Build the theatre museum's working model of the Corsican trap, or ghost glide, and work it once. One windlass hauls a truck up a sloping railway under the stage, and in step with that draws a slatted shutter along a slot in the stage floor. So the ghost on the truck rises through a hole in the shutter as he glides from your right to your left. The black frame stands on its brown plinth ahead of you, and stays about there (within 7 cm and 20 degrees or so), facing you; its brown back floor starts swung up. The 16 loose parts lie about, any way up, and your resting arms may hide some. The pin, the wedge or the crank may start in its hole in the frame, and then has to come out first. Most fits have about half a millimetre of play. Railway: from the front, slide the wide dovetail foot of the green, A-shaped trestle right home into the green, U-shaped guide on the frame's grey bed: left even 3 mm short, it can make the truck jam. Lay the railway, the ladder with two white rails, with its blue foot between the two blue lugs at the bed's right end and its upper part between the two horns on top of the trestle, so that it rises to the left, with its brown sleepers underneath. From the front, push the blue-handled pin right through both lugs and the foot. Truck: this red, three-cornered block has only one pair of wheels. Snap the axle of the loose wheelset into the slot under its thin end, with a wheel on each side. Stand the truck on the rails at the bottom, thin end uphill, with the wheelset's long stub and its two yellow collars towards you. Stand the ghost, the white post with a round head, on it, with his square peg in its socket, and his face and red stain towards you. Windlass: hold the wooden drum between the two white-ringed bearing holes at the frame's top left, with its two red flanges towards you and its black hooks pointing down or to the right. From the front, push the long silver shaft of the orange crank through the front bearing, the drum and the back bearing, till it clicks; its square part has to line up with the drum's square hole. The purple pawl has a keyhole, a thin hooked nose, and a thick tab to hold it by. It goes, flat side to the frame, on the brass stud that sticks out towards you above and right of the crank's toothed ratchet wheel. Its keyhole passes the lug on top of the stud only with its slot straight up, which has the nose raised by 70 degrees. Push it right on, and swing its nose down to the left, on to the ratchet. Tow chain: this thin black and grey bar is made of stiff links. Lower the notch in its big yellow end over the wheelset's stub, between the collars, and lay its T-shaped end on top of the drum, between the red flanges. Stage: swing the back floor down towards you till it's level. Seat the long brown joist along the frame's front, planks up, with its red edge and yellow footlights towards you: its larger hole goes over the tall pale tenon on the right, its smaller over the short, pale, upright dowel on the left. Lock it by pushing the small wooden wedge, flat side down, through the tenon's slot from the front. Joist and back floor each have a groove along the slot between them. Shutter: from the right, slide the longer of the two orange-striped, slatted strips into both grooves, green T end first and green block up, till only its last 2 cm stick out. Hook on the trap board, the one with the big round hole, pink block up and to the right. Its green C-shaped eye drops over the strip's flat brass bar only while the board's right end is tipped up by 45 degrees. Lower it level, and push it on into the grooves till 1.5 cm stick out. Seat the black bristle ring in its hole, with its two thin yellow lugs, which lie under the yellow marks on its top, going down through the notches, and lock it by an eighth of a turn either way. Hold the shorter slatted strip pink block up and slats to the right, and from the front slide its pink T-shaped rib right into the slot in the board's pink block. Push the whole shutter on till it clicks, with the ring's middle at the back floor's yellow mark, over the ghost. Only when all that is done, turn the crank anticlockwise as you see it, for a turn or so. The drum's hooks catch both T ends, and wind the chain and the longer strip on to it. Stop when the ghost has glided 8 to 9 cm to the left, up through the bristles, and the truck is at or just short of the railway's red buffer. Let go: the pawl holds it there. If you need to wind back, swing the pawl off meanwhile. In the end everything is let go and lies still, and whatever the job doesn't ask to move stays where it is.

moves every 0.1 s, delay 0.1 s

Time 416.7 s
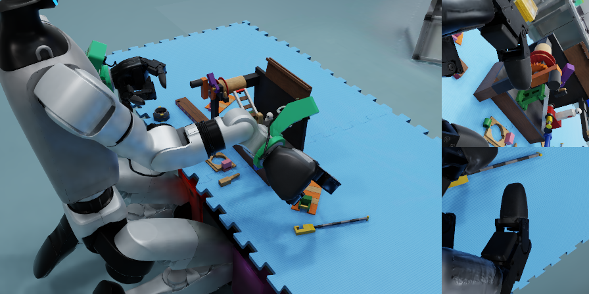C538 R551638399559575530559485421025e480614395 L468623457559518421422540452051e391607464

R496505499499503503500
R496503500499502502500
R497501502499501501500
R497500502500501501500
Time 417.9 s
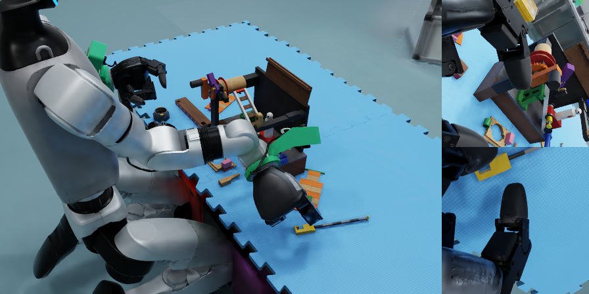C538 R545647393550583524549496413025e480615395 L468623457559518421422540452051e391607464

R505491507498497496500
R505491507498496496500
R505490507498496496500
R506489508498496495500
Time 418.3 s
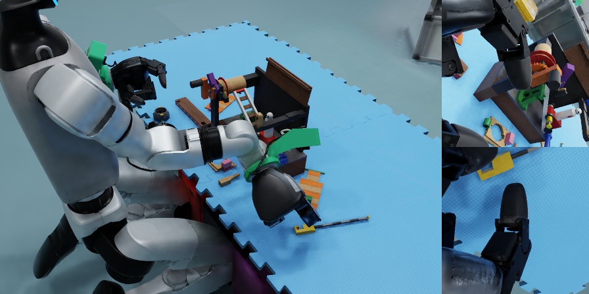C538 R545647393550583524550496413025e480615395 L468623457559518421422540452051e391607464

R505491505499497496500
R503494503499499497500
R502496502
hold
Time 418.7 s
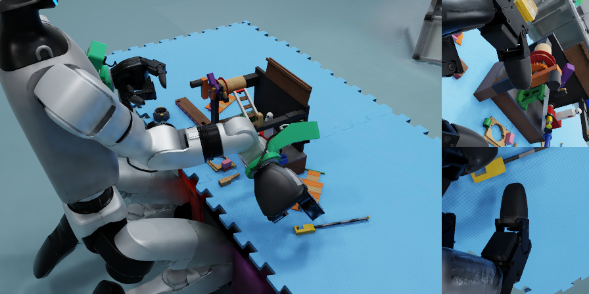C538 R546645394552582524551493414025e480615395 L468623457559518421422540452051e391607464

hold
hold
R495507496501503504500
R490513492501505507500
R487517490501506509500
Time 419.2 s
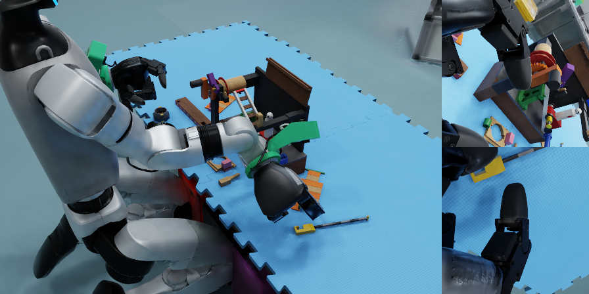C538 R545646393551583523549494413025e480615395 L468623457559518421422540452051e391607464

R488516491501506509500
R491513493501504507500
R491512495501504506500
R492509496500503505500
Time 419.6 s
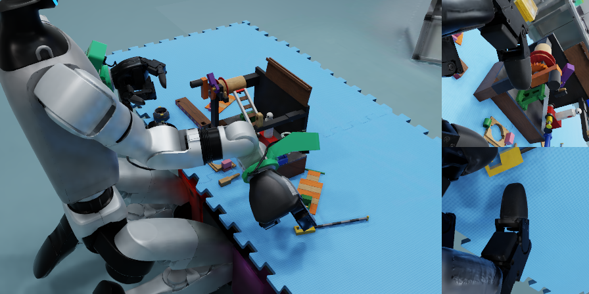C538 R543650391547586522545498411025e479615395 L468623457559518421422540452051e391607464

R492510495500503505500
R493509495500503505500
R492510496501503505500
R492510496501503505500
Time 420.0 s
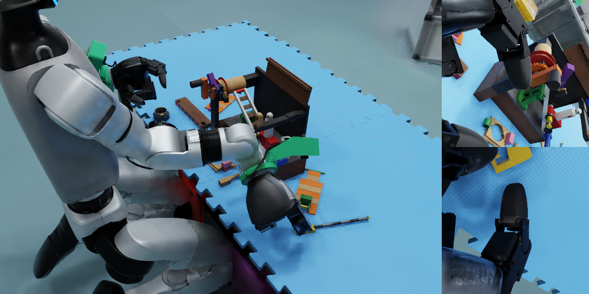C538 R541652390544587521542500409025e479615395 L468623457559518421422540452051e391607464

R494507497501502504500
R495506498500501503500
R496504499
R497504499
